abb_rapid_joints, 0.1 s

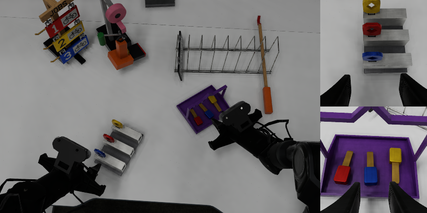R joints 1 115 -33 -44 -41 9, 372 -196 46, 62 48 -62, 62 -78 2, 30. L joints -55 70 -20 62 20 -86, 202 138 122, 56 -25 -79, -40 -92 0, 51. Camera 4 -54 954, 40 3 -92, 7 -100 0
T_ROB_R: MoveAbsJ [1.0,114.7,-33.3,-43.9,-40.8,9.5], vmax, fine, tool0;
T_ROB_R: g_MoveTo 30.0;
T_ROB_L: MoveAbsJ [-54.5,70.5,-19.9,62.4,20.2,-86.5], vmax, fine, tool0;
T_ROB_L: g_MoveTo 50.7;

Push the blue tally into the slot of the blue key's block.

T_ROB_R: MoveAbsJ [1.3,115.2,-33.4,-44.5,-41.0,10.0], vmax, fine, tool0;
T_ROB_R: g_MoveTo 29.5;
T_ROB_L: g_MoveTo 50.3;
